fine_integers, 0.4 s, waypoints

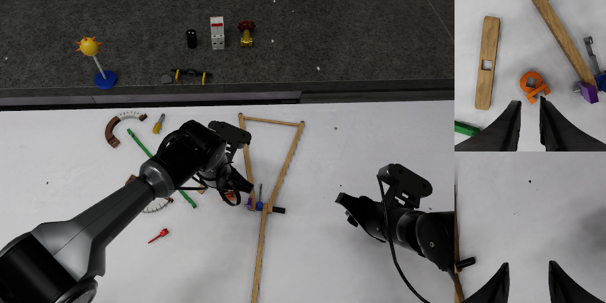R 259 -287 125, 41 2 -91, -49 -84 -24, 28. L 357 -26 87, 17 -14 -97, -51 -86 4, 15. Camera 91 -23 710, 48 -2 -88, -5 -100 0
25909,-28741,12531,-28189,8326,-6004,2779,35745,-2564,8656,29260,-7928,3102,1521

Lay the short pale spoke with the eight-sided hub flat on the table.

25906,-28739,12524,-28179,8323,-5994,2782,45603,5037,8667,24470,-14169,5196,6138
